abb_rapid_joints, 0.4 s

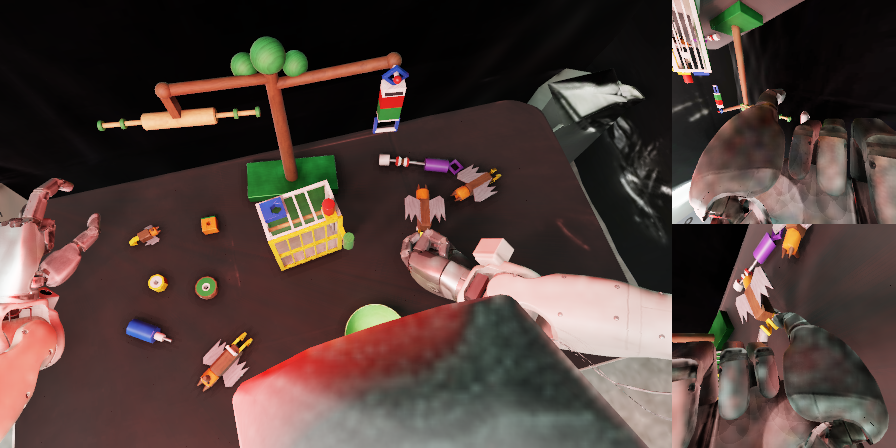R joints 48 -65 5 114 146 16 -2, 401 -203 58, 84 -28 -46, -31 -95 1, 18, tips -41 -84 195, -38 -108 195, -23 -78 100, -3 -80 92, 15 -86 82. L joints 78 -70 -12 79 -71 -52 20, 545 345 221, 70 -53 -48, 68 32 66, 46, tips -47 75 197, -47 131 198, -19 78 98, 0 79 93, 19 85 82. Camera 190 34 806, 35 -10 -93, -27 -96 0
T_ROB_R: MoveAbsJ [48.0,-65.1,5.4,113.5,146.4,15.5,-2.4], vmax, fine, tool0;
T_ROB_R: g_MoveTo 17.5;
T_ROB_R: Set_thumb [-41.1,-83.9,194.7];
T_ROB_R: Set_index [-38.1,-107.5,194.9];
T_ROB_R: Set_middle [-22.8,-78.1,100.2];
T_ROB_R: Set_ring [-2.8,-80.0,92.2];
T_ROB_R: Set_little [15.1,-86.1,81.6];
T_ROB_L: MoveAbsJ [78.1,-70.3,-12.3,79.4,-71.0,-52.2,20.1], vmax, fine, tool0;
T_ROB_L: g_MoveTo 46.1;
T_ROB_L: Set_thumb [-46.8,74.8,196.5];
T_ROB_L: Set_index [-46.5,130.7,198.1];
T_ROB_L: Set_middle [-19.0,78.3,98.3];
T_ROB_L: Set_ring [0.5,79.3,92.5];
T_ROB_L: Set_little [19.0,85.3,81.7];

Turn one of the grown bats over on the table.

T_ROB_R: MoveAbsJ [45.6,-68.9,8.2,115.4,126.7,9.6,2.0], vmax, fine, tool0;
T_ROB_R: g_MoveTo 0.0;
T_ROB_R: Set_index [-38.1,-107.4,194.9];
T_ROB_L: g_MoveTo 45.1;
T_ROB_L: Set_index [-46.6,130.9,198.1];
